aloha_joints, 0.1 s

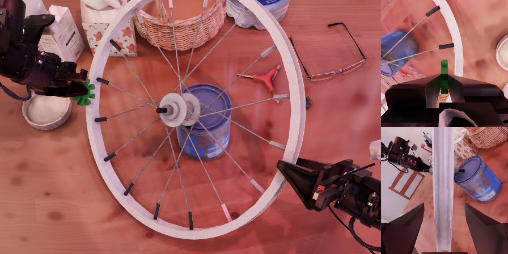R joints 9 63 22 27 -43 38, 293 -135 201, 60 77 -22, 44 -54 -72, 51. L joints -2 125 120 -69 28 15, 480 208 139, 18 -48 -86, 37 84 -39, 9. Camera -7 -15 844, 50 4 -87, -1 -100 -5
[-0.040, 2.187, 2.097, -1.211, 0.484, 0.254, 0.10, 0.157, 1.094, 0.384, 0.480, -0.745, 0.655, 0.58]

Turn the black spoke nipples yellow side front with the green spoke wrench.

[-0.040, 2.187, 2.097, -1.211, 0.484, 0.254, 0.00, 0.189, 1.129, 0.397, 0.518, -0.705, 0.666, 0.12]
